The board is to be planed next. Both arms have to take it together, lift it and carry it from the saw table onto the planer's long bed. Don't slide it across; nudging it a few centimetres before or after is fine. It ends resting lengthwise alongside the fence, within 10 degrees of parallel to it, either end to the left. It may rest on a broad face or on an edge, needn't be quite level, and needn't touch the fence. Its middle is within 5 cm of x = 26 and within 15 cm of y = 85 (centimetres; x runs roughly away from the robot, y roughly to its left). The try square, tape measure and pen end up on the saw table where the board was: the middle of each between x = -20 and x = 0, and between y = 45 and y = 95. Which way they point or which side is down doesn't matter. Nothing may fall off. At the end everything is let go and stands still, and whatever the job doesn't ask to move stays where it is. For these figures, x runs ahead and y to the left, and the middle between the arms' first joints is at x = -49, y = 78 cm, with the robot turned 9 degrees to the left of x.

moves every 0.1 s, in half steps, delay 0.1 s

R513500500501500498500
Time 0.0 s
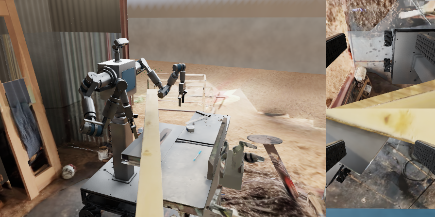C520 R459680601522597498528491405093e408655577 L545690785498600501465501406093e510659816

R523502493501500496500
R555504492503498492500e485486480
R579506491505498491500e489484479
R598506488507496488500
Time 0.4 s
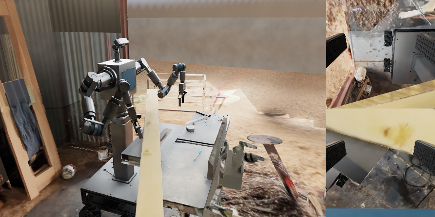C520 R468681602526596501531493405093e408655576 L545690785498600501465501406093e510659816

R611508488508496486500
R615510489510496485500
R617510490510496485500
R615510489508496486500
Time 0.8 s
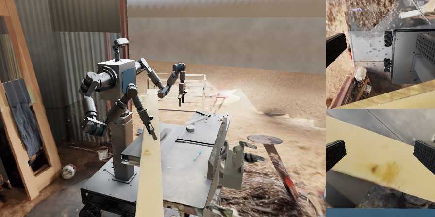C520 R491682602536593509535496406093e410654576 L545690785498600501465501406093e510659816

R615508489508494486500
R618508489510494485500
R618508489510496485500e541504529
R615510489508496486500e545502533
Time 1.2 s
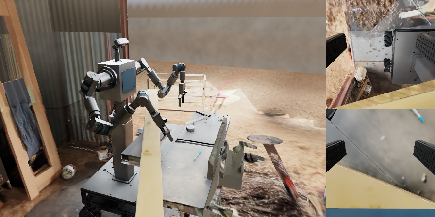C520 R517684601545587518540498408093e417654580 L545690785498600501465501406093e510659816

R615510489510496485500
R617508487510496485500
R617508487508496486500
R603506489507496488500
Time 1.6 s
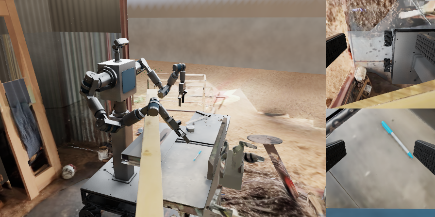C520 R542685601554580527544500410093e428653587 L545690785498600501465501406093e510659816

R590506489507496488500
R561506490505498491500e536486526
R537504488e526490523
R516502490
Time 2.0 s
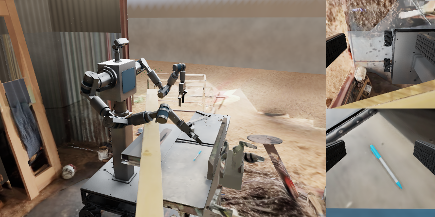C520 R559687601558575532548500412093e437649592 L545690785498600501465501406093e510659816

R503502487
R497502488
R497502488
R495504486
R495504486
R499502492
R499500494
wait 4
R500512497
R500524497501500498500
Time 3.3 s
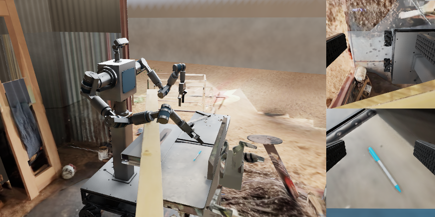C520 R560687601559575532548500412093e438648593 L545690785498600501465501406093e510659816

R499546494503502500469
R499564492502502501469
R499572492500502500470
R499572494500502500489
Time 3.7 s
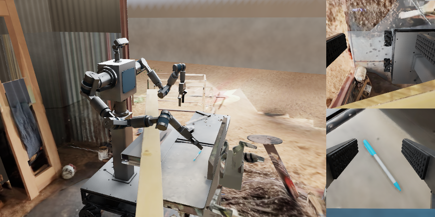C520 R560697598559574531546500411061e436651594 L545690785498600501465501406093e510659816

R497558498
R498542499
R500524500e502510517
R499512502e503508515
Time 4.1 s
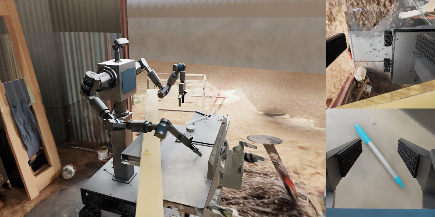C520 R560708597560574531546500411054e434655595 L545690785498600501465501406093e510659816

R500506503
hold
hold
hold
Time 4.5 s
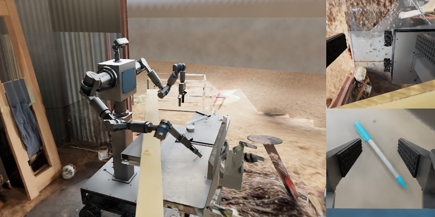C520 R560709597560574531546500411054e435655597 L545690785498600501465501406093e510659816

hold
R500502500500500500492
R500506500500500500493
R500506500500500500460
R500502500500500500460
R500500500500500500465
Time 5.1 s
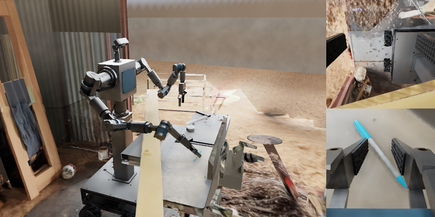C520 R560710597559574531546500411025e435655597 L545690785498600501465501406093e510659816

R500500500500500500485
R500500500500500500491
R500502500500500500491
R500500500500500500491
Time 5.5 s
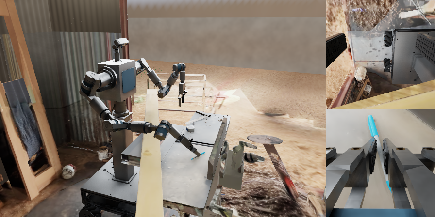C520 R560709597560574531546500411009e435655597 L545690785498600501465501406093e510659816

R500490500
R500480500
R500460500
R501440498
R501432498
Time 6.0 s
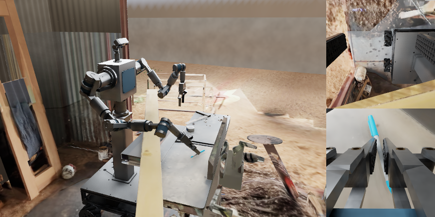C520 R560704599559574531546501411009e435654597 L545690785498600501465501406093e510659816

R500434500
R500452500
R501470498
R500486497e507498508
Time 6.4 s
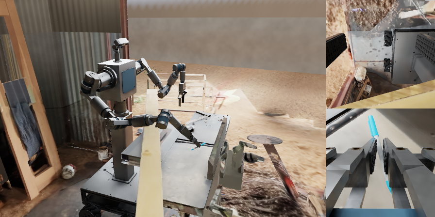C520 R560693599559574531546501411009e437651595 L545690785498600501465501406093e510659816

R498496499e504502511
hold
hold
hold
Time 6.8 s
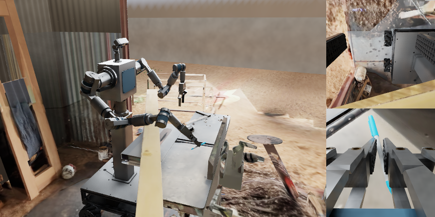C520 R560691597560574531545501411009e438651596 L545690785498600501465501406093e510659816

hold
R493500512
R486500524500496500492
R472502552500490500492
R460502573500486500492
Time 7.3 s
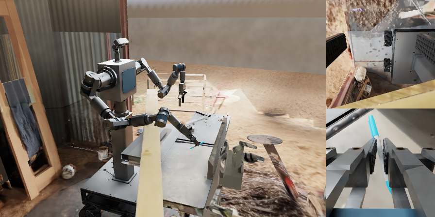C520 R558691601559574532548500412009e436653597 L545690785498600501465501406093e510659816

R448504592500482500492
R441502604500480500492
R438502609502480501492
R438504609502480501492
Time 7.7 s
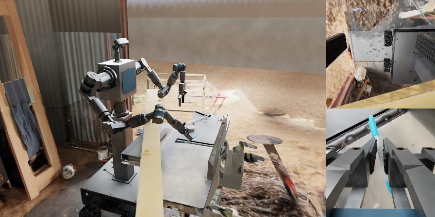C520 R547690621555574539559500419009e431660601 L545690785498600501465501406093e510659816

R438504609500480500492
R438502609500480500492
R438502609500480500492
R438502609500480500492
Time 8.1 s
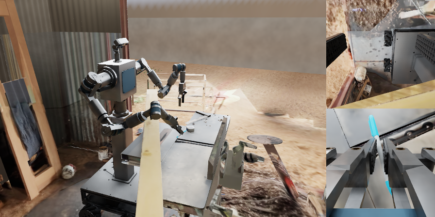C520 R534691644548574547570500429009e427667606 L545690785498600501465501406093e510659816

R438502609500480500492
R439502610500480500492
R444508601500480500492
R448514592500482500492
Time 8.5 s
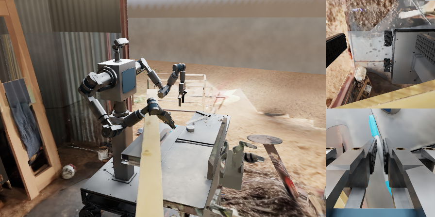C520 R522691666541574553580500440009e424672613 L545690785498600501465501406093e510659816

R462532564502488501492
R475548544502492501492
R488558521
R495562506
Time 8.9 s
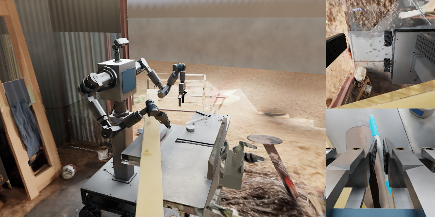C520 R514698679536574557585500447009e419676618 L545690785498600501465501406093e510659816

R497550500
R497538500
R500522500
R500512500
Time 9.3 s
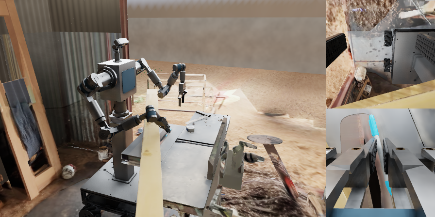C520 R514707680536573558585500447009e415678619 L545690785498600501465501406093e510659816

R500504500500500500520
R500502500500500500520
R500500500500500500517
hold
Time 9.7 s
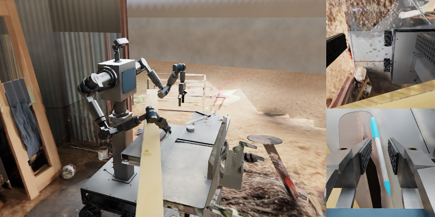C520 R514708680536573558585500447026e414679619 L545690785498600501465501406093e510659816

hold
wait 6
R500490500 L514500501498504499500
R500478500 L528498499498508496500
R498458499 L560496501495516491500
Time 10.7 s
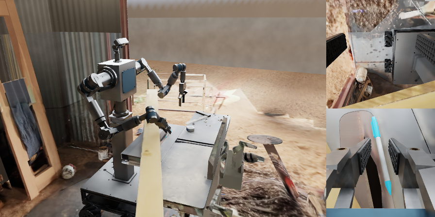C520 R514708680535574558585501447027e415678619 L547690785499600501463501407093e511658818

R500438497 L586496501490524487500e523464561
R496434479 L609494504488528486500e524456567
R488438463 L623494505488532483500
R477454436 L627492503486532482500
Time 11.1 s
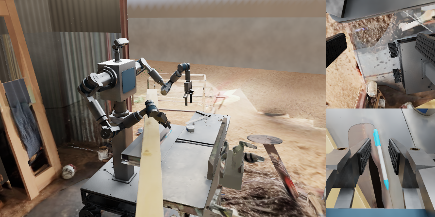C520 R512696678535574558585501447027e419676616 L566689785508599493445498416093e515651827

R470470413 L627492503486532482500
R465482396 L614492503488528483500
R461488391 L600492502488524486500
R460492389 L568494500492516491500
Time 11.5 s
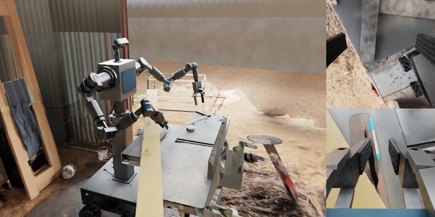C520 R506690659536574558585500447027e416673606 L591688785517597480427499432093e518643834

R460490389 L543496501497508495500
R460490389 L520498500
R458490388 L506498499
R463490402
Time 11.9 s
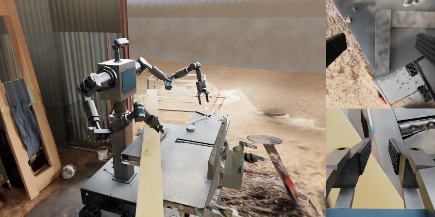C520 R498687636536574558585500447027e408670595 L599688785519595477423500436093e520640834

R468492414
R479494440
R487496462
R494498482
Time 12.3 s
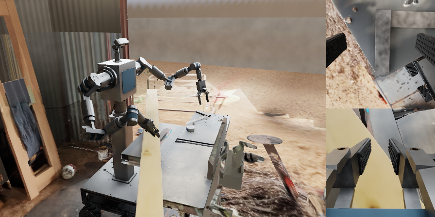C520 R492686620536574557585500447027e403667587 L599688785519595477423500436093e520640834

R498500496
hold
hold
L500510500
L501518498
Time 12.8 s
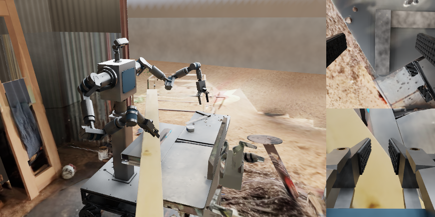C520 R492686619536574557585500447027e403667587 L599688785519595477423500436093e520640834

L501536496500502500487
L501552493500502500487
L499564492499500502479
L501568493500500500489
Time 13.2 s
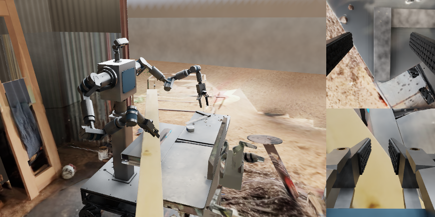C520 R492686619536574557585500447027e403667587 L599696784519595476422500437078e518643834

L501560496500500500493
L500552497
L498538499
L499528502
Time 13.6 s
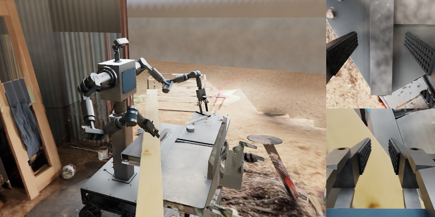C520 R492686619536574557585500447027e403667587 L600707783519595476422500437068e516648834

L499516502
L500508500
hold
hold
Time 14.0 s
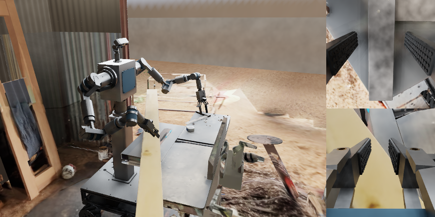C520 R492686619536574557585500447027e403667587 L599710783519595476422500437068e515649834

hold
hold
L500500500500502500460
L500500500500502500460
L500500500500500500460
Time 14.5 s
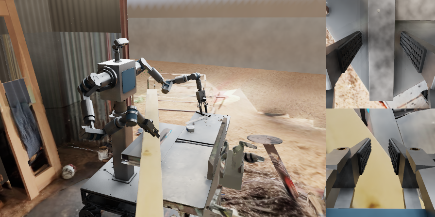C520 R492686619536574557585500447027e403667587 L599710783519595476422500438047e515649834

L500500500500500500464
L500502500500500500465
L500500500500500500465
L500490500
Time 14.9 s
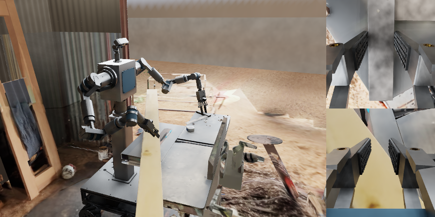C520 R492686619536574557585500447027e403667587 L600710783519595476422500438037e515649834

L500482500
L500460500
L500438500
L503432500
L503432500
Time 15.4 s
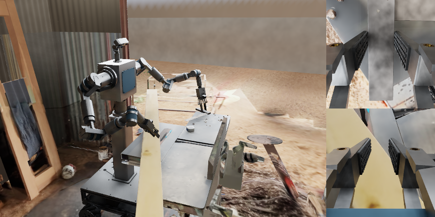C520 R492686619536574557585500447027e403667587 L599702783518596477422499438037e517646834

L501450498
L501468498
L500486500
L501494498
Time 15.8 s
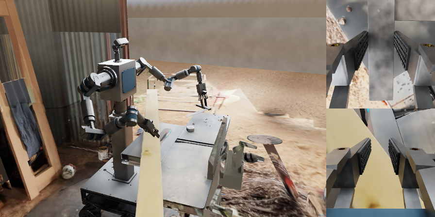C520 R492686619536574557585500447027e403667587 L599693783518595476422500438037e519642833

hold
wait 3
L490500490500498500490
L479500481500496500490
L457500458500490500490
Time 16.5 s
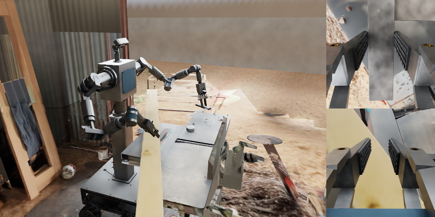C520 R492686619536574557585500447027e403667587 L598692782519595477423499437037e519643833

L437502438500486500490
L419502419500486500490
L411502410500482500490
L408502407500482500490
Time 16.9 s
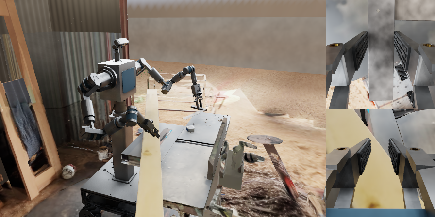C520 R492686619536574557585500447027e403667587 L584692768521595479431499427037e515651826

L408502407500482500490
L406502406501484498490
L406500403501484498490
L407500404500482500490
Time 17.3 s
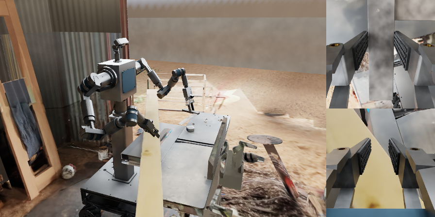C520 R492686619536574557585500447027e403667587 L564693749524596483443500418037e511659811

L406500406500482500490
L406500406500482500490
L407498404498482499490
L412502411498482499490
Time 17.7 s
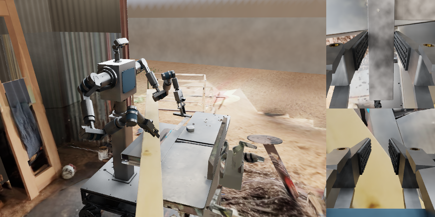C520 R492686619536574557585500447027e403667587 L545693729527596487456501410037e504662792

L416508416500484500490
L437526435500488500490
L453542453500492500490e481508482
L474556477e493514512
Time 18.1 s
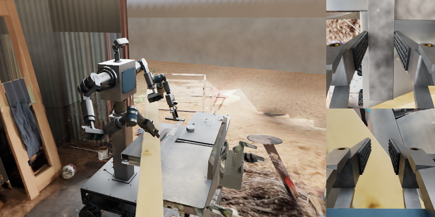C520 R492686619536574557585500447027e403667587 L530696714529595490466500406037e495663778

L491564493
L500556500
L500542500
L500524500
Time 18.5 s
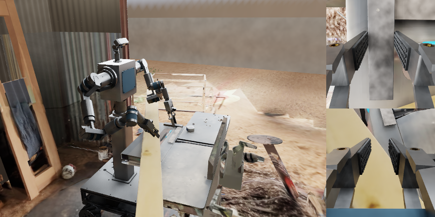C520 R492686619536574557585500447027e403667587 L527708712528595491467501406037e494667782

L500512500
L500506500500500500521
L500502500500500500521
L500500500500500500519
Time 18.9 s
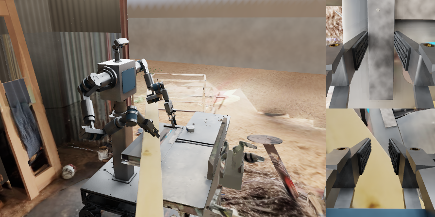C520 R492686619536574557585500447027e403667587 L528710711529595490467500406044e493668783

L500500500500500500505
hold
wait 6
R501500488496508502500 L499488502
R503502480495514503500 L500476500
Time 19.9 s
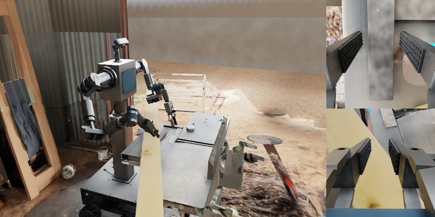C520 R492686619536574557584501446027e402667587 L528710712529595490467500406055e493667783

R506502457489530504511 L503454500
R508504438485546506511 L506434499500500497500
R509504421483558505516 L529426492494506488500
R510504409483564502511 L550428488490512480500
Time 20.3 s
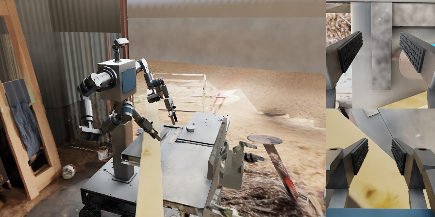C520 R493687608546580539567499425037e398667586 L529700711531595489466500406055e496664781

R508504405484566498517 L580446486485518470508
R507504407485568493512 L602462483481524462508
R503504406486568489517 L606480492482526461510
R500502403488566483512 L600490492482528461506
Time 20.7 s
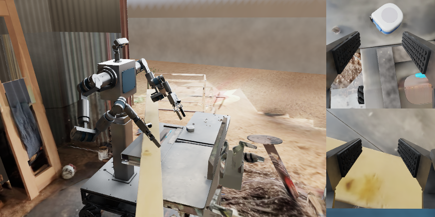C520 R495687588559581503521489403056e389670588 L547689708548583473452499412062e502664792

R494502401490564477518 L584496500483528464508e474544614
R489502400493562474513 L569500506485528468505e456544611
R481504401493558469520 L553506511484524475507
R475504402492554465514 L543506516486524476505
